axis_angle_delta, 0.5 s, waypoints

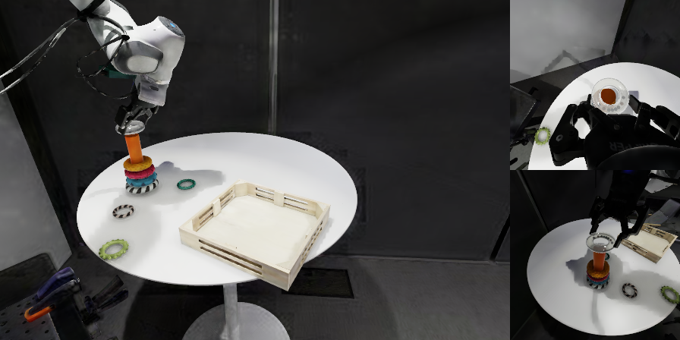R 506 394 213, -22 53 -82, 93 37 -1, 83. Camera 184 -484 528, 61 64 -48, 72 -69 -1

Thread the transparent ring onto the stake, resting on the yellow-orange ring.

position: 0.1 0.0 -5.8; rotation: -0.12 -0.99 0.10 0.5; gripper: 4.2
